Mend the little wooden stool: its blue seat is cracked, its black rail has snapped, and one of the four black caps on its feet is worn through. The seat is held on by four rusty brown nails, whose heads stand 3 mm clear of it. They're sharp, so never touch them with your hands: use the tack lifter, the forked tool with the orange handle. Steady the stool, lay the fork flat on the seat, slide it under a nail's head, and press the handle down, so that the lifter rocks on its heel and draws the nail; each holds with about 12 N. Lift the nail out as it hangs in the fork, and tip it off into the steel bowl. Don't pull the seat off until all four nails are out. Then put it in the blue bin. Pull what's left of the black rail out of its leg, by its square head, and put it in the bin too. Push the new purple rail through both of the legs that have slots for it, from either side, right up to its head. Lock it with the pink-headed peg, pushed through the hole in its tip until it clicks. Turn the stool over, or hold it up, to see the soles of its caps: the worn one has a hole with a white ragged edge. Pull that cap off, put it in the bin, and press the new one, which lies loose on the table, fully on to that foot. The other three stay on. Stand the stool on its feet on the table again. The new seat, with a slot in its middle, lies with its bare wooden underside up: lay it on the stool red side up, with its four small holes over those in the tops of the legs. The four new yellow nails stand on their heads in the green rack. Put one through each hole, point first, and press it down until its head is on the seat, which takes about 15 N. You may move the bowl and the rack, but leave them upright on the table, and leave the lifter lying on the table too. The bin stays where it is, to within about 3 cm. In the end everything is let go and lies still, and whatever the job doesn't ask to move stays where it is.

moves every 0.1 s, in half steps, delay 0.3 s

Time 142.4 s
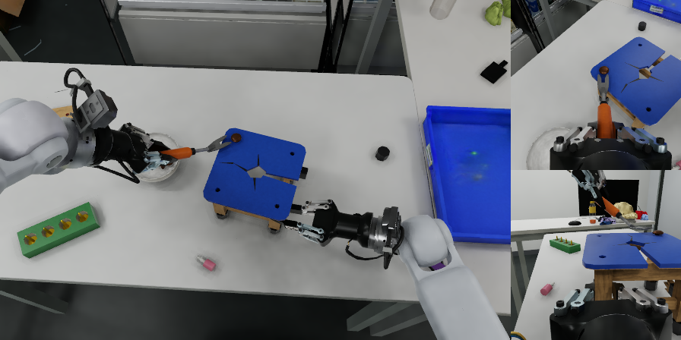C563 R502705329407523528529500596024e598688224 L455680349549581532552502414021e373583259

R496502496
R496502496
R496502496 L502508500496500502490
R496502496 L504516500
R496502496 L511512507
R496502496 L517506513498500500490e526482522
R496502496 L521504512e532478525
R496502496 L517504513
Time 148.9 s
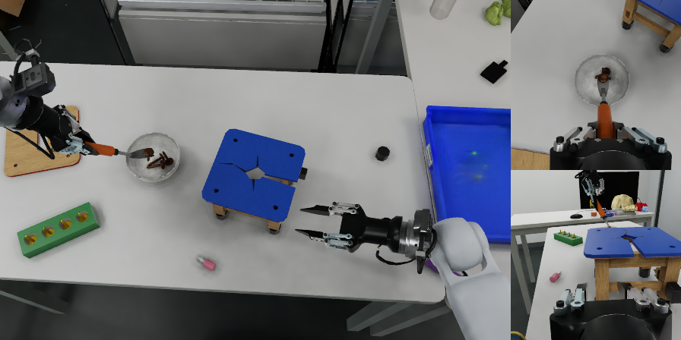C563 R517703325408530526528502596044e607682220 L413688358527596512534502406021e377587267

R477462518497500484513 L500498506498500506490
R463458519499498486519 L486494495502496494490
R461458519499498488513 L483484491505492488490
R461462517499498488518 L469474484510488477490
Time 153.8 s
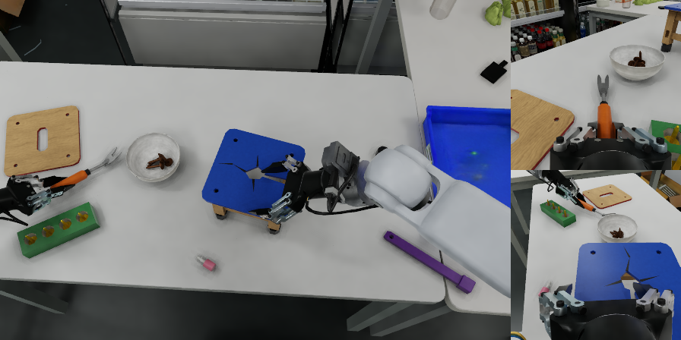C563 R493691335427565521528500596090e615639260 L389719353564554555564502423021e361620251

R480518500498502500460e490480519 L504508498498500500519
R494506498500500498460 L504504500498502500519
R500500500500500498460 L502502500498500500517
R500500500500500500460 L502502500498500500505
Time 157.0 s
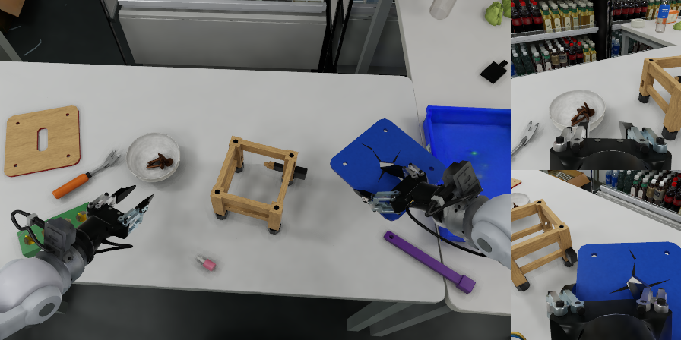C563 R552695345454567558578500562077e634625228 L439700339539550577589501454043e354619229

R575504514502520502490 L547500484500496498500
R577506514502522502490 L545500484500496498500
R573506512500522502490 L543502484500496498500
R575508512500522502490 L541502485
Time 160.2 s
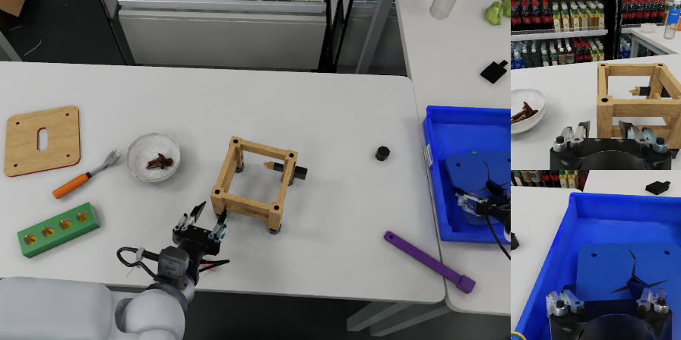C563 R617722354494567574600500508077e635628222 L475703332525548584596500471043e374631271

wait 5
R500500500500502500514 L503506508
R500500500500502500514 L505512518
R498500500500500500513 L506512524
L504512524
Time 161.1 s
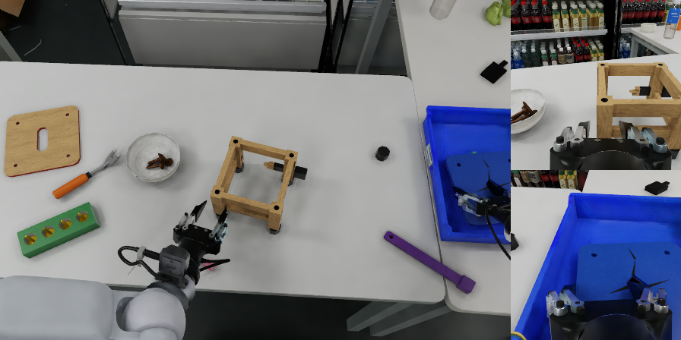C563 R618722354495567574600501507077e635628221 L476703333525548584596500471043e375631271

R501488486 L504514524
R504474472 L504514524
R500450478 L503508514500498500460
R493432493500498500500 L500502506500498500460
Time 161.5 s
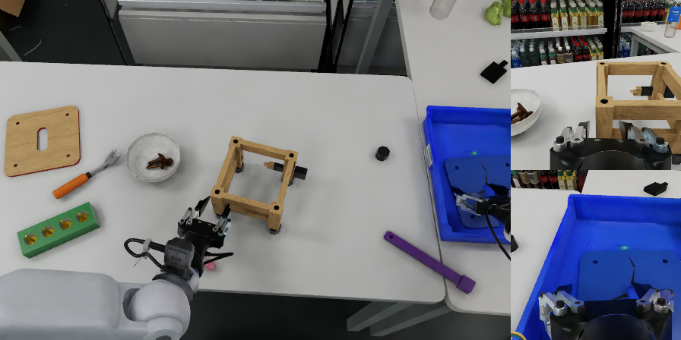C563 R617722353495567574600501506090e636628221 L477706337525548584596500471043e377632273

R490430501 L500500500500500500468
R466450503502488500496 L500500500500500500476
R440468505500478498500 L500500500500500500476
R452480504498482500500 L500500500500500500476
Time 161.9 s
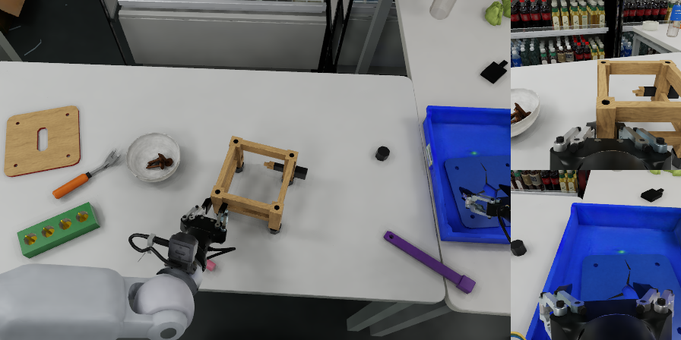C563 R618712350494567574600501507090e637625215 L477707339525548584596500472024e378633274

R448488506498482500493
R434496505498476498494
R430496508498476498500
R432496506498476498493
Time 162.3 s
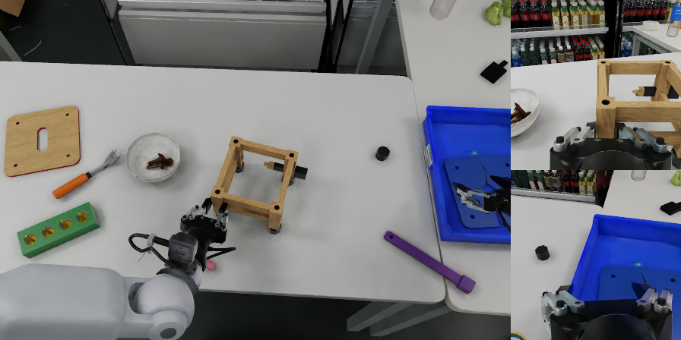C563 R610706350487567573599501517086e637624213 L477707339525548584596500472024e378633274

R428496506498474498494
R434496505498476498500
R436498505498476498493
R430498506498474498494
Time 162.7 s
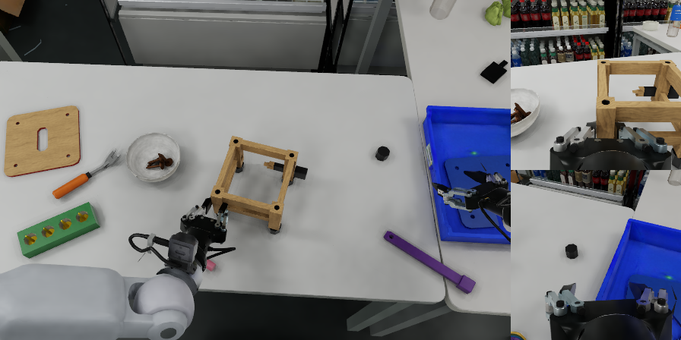C563 R595705351474569568593500536078e636624218 L477707339525548584596500472024e378633274

R436500505498478498500
R436500505498478496493e491514533
R432502504496474496494
R432496506498476500500
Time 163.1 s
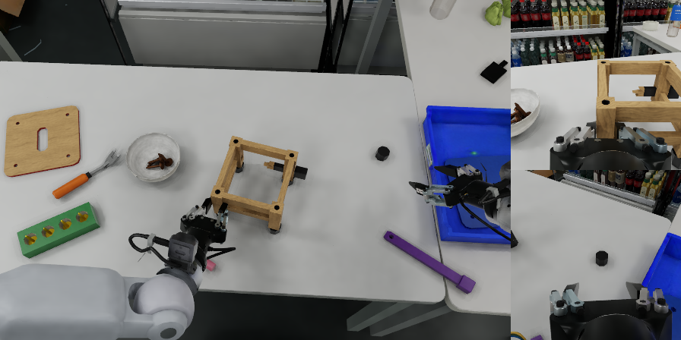C563 R581704351463570561585499552070e635626224 L477707339525548584596500472024e378633274

R438496507498478498493
R432496506498474498494
R434498505498476498495
R438500507498478498493
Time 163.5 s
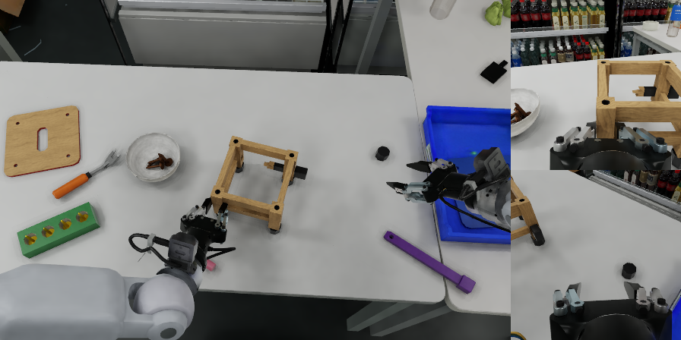C563 R570704352455571554576499565065e633627230 L477707339525548584596500472024e378633274

R432498506498474496494
R436498505500476498500
R436498507500478498493
R434502505498474496494
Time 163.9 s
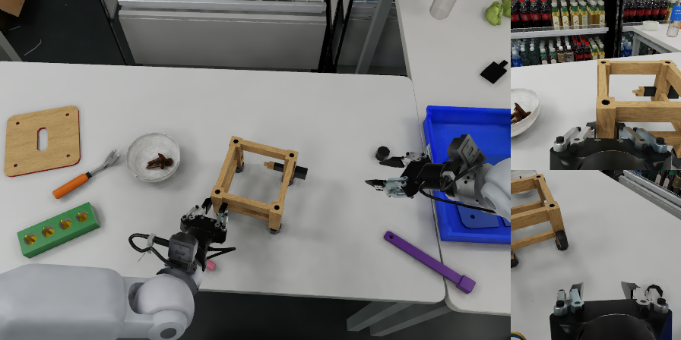C563 R555703352447573542562500579056e629628241 L477707339525548584596500472024e378633274

R434496505498476498495
R442498507498480498493
R446502504498480498494
R448500506498482498500
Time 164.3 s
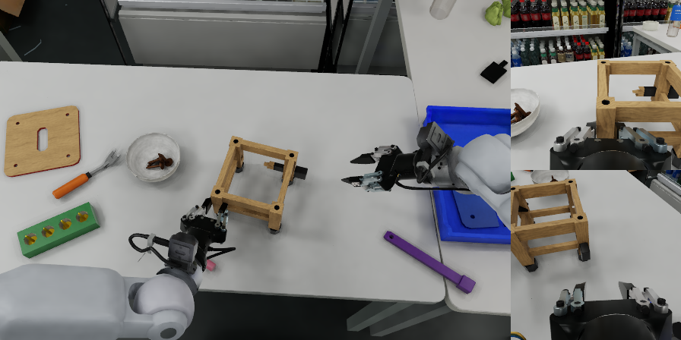C563 R541702353441574531546500589048e624628251 L477707339525548584596500472024e378633274

R462502507500486498500
R472508506500492498500
R480516504
R482516501500498498500
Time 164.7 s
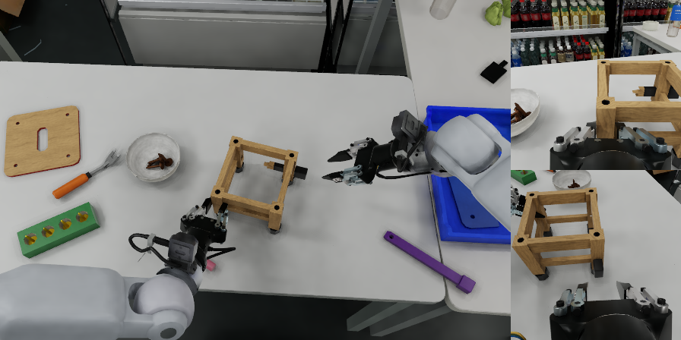C563 R531702353438575522534501594042e618628259 L477707339525548584596500472024e378633274

R486516501
R486514503500498500500
R488514503
R488516501498498498500
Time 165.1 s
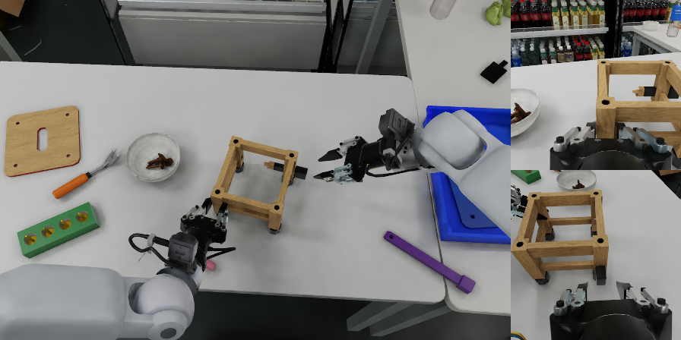C563 R527704354437575520531500595042e615628263 L477707339525548584596500472024e378633274

R488514501
R492508501
R498506500
R500506500
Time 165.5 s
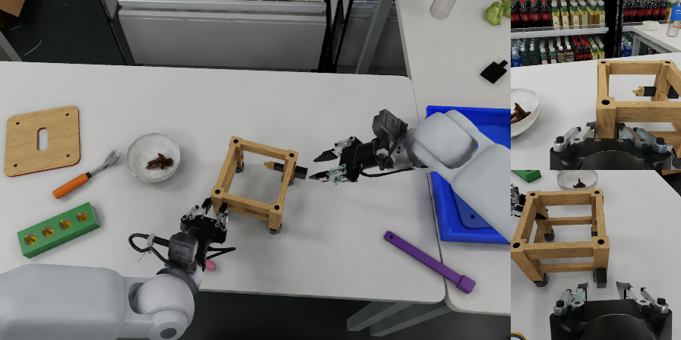C563 R524706355437575519530501595042e614629264 L477707339525548584596500472024e378633274

R498504498
R498504498
R498504498
hold
hold
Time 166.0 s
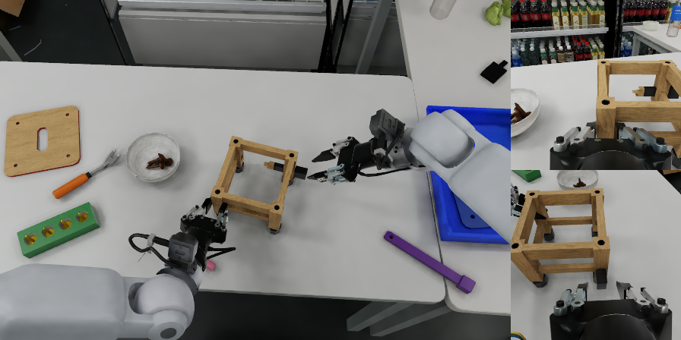C563 R524706355437576519530501595042e613629265 L477707339525548584596500472024e378633274

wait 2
R490512503500498500500
R481526508
R477534508
R479534510500498502500
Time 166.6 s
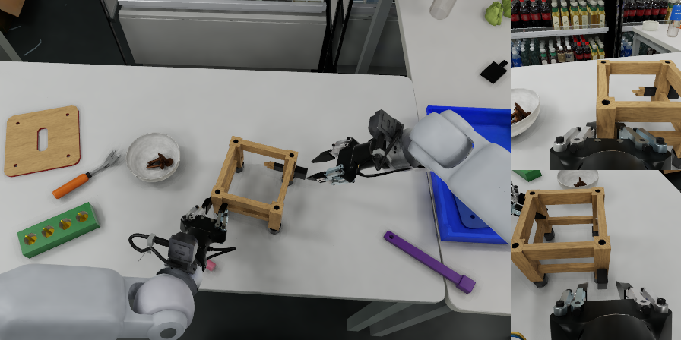C563 R523707355438576519530501595042e612630266 L477707339525548584596500472024e378633274

R489518507
R498506502
R502498502500500500460
R502498502500500500460
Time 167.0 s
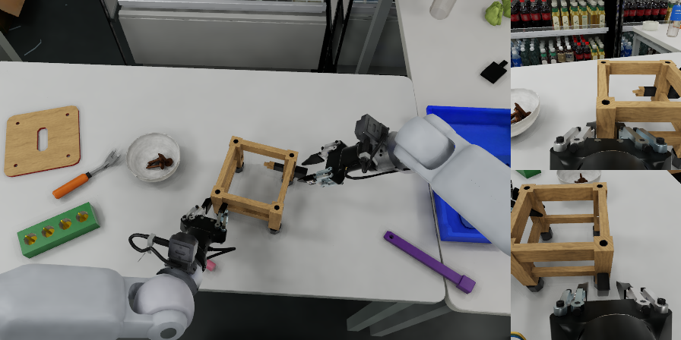C563 R519712356437575518528501596042e609632268 L477707339525548584596500472024e378633274

R502498502500500500470
R502498502500500500484
R510498499502500500483
R516496497502500500483
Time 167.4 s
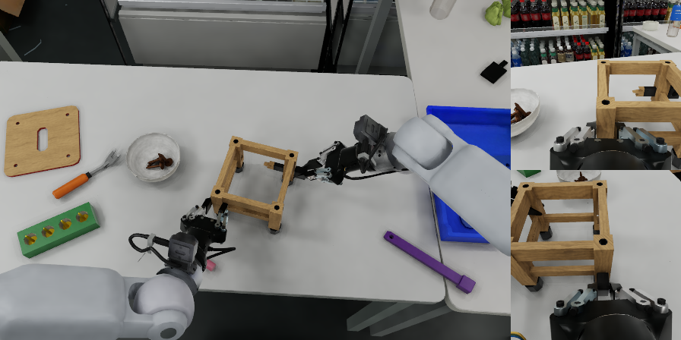C563 R519713356437576518528501596018e608633269 L477707339525548584596500472024e378633274

R533496491
R547496490 L496500502
R551496490 L496500502
R547498488
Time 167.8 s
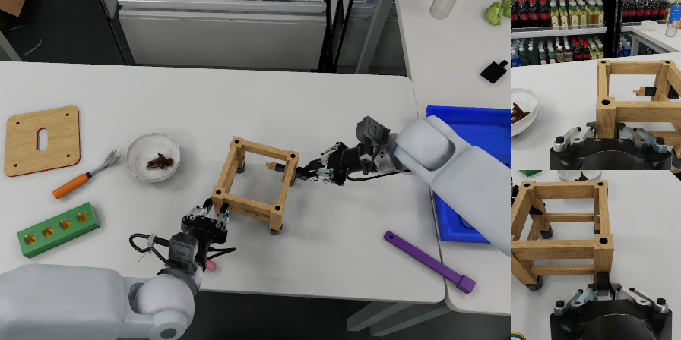C563 R520713355437575518528501596018e610633268 L478707339525549584596499471024e378633274

R557498485
R567496483
R561496485
R559494487500510500490e531504459
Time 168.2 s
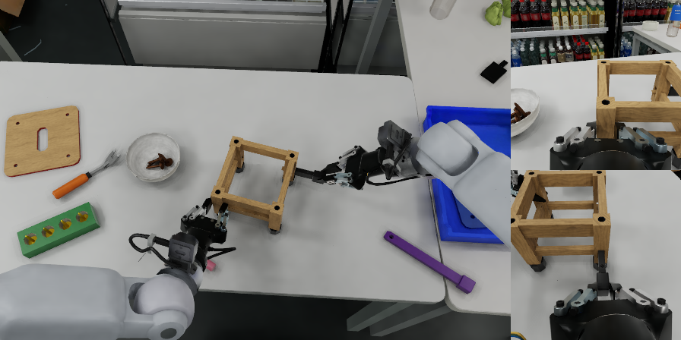C563 R530713353437575518528501596018e614631263 L478707339525549584596500472024e378633274

R565490489500518500490e538506447
R571488488500520500490
R542490493500512502490
R542490493500514502490
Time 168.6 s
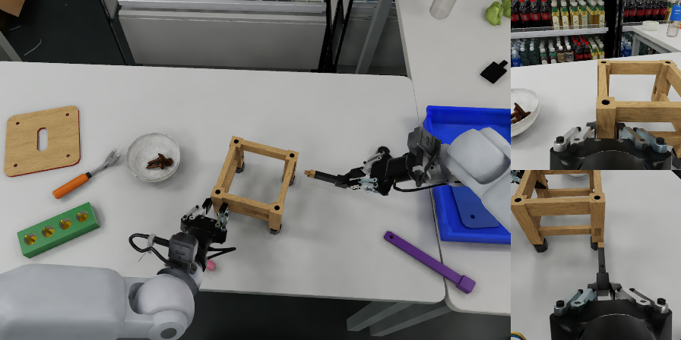C563 R541712350438576519530501595018e619631257 L478707339525549584596500472024e378633274

R555488491500518500490
R575486490500522500490
R544488494500512502490
R544490492500512502490
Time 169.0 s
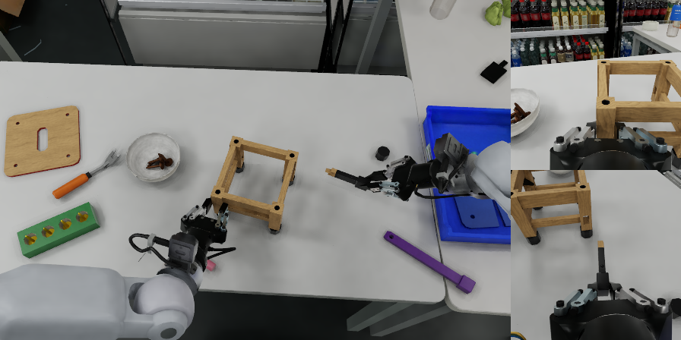C563 R552711349440576526541501591018e625630248 L478707339525549584596500472024e378633274

R557488491500518500490
R577486490500522500490
R544488492500512502490
R546490494500514500490
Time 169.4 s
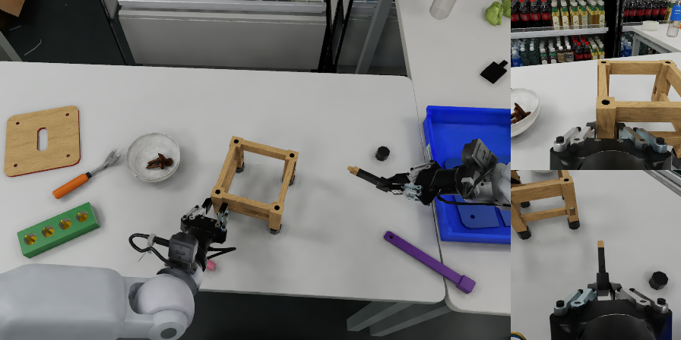C563 R566709347444576534553501585018e630628240 L478707339525548584596500472024e378633274

R558488493500518500490
R575486490500522500490
R546490492500514500490
R544490492500514500490
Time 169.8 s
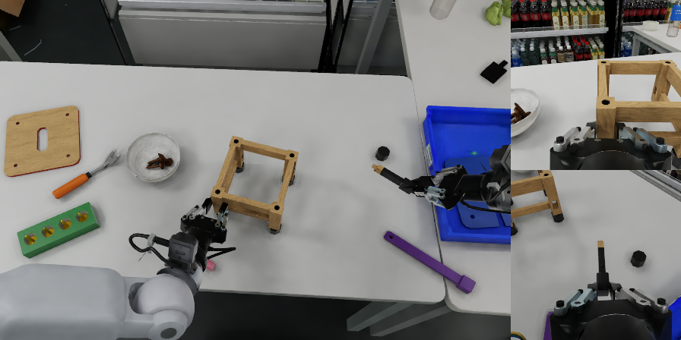C563 R577707345449576540562501578018e633627232 L477707339525548584596500472024e378633274

R556488493500518502490
R577486490500522500490
R550492494500514500490
R546490494500512500490
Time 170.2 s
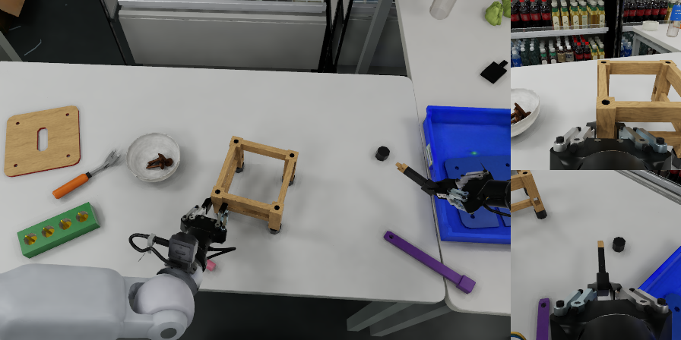C563 R586705344453576545570501572018e635625226 L477707339525548584596500472024e378633274

R560486493500518500490
R579484490502522500490
R548488494502514500490
R548494494500514500490
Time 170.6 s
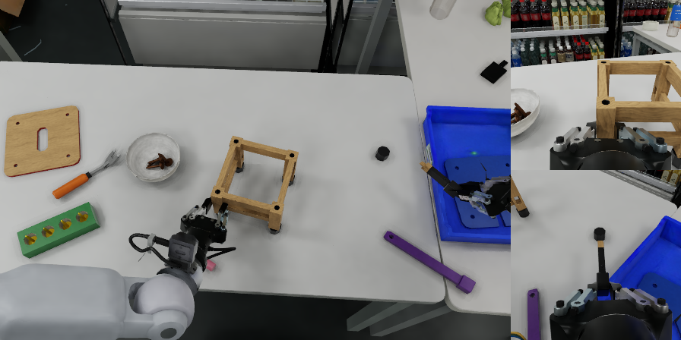C563 R600703342459576550579501562018e636624219 L477707339525548584596500472024e378633274

R560496493500518502490
R569498490500518500490
R546528494500512500490
R524556498500508500490
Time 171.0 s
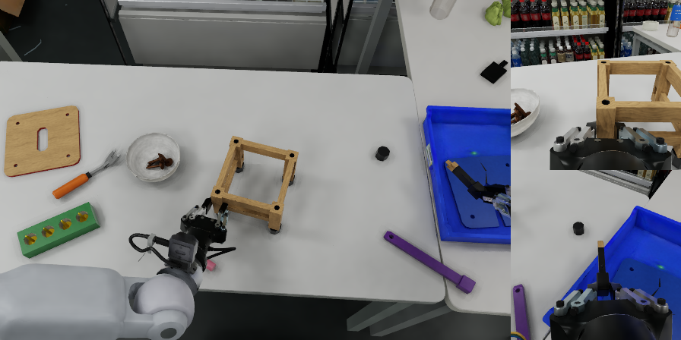C563 R611702341465576555585501552018e637623214 L477707339525548584596500472024e378633274

R513562493
R505564494
R504568500
R500552496
